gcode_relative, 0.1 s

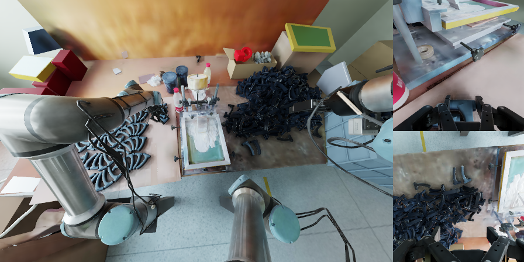R 374 -368 411, 46 1 -89, -1 100 1, 88. L 568 249 28, -37 -57 -73, -85 53 1, 51. Camera 109 30 747, 46 -1 -89, 0 -100 1

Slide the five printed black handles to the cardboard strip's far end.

T2 G91 G1 X1.0 Y0.3 Z-0.1 A0.0 B0.0 C0.0 S40.6
